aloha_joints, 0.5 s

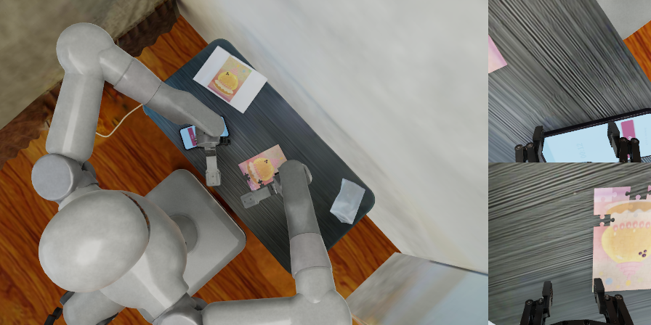R joints 107 31 -128 -94 5 -19 59, 413 -133 72, 0 0 -100, 23 97 0, 45. L joints -104 31 125 -110 -24 32 -54, 335 116 50, 0 0 -100, -82 57 0, 69. Camera 263 -116 1330, 8 9 -99, 75 -66 0
[-1.821, 0.533, 2.174, -1.923, -0.424, 0.561, -0.938, 0.98, 1.870, 0.543, -2.228, -1.634, 0.084, -0.329, 1.034, 0.63]

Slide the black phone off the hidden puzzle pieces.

[-1.796, 0.588, 2.153, -1.981, -0.493, 0.715, -0.883, 0.99, 1.870, 0.543, -2.228, -1.634, 0.084, -0.329, 1.034, 0.62]
